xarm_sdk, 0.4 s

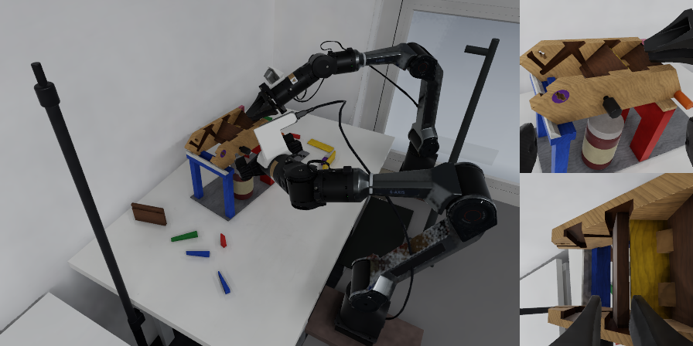R 423 25 266, 61 56 -56, -11 -64 -76, 16. L 310 201 295, 76 -59 -29, -55 -81 21, 88. Camera -27 787 775, 38 -68 -63, -87 -49 0
right.set_servo_cartesian([423.4, 25.2, 265.6, -126.6, -19.4, -33.7])
right.set_gripper_position(155)
left.set_servo_cartesian([309.6, 200.6, 294.8, 143.9, -69.3, 0.1])
left.set_gripper_position(848)

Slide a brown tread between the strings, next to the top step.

right.set_servo_cartesian([412.7, 13.6, 281.0, -126.6, -19.4, -34.1])
right.set_gripper_position(146)
left.set_servo_cartesian([309.7, 200.7, 295.1, 143.9, -69.2, 0.1])
left.set_gripper_position(850)
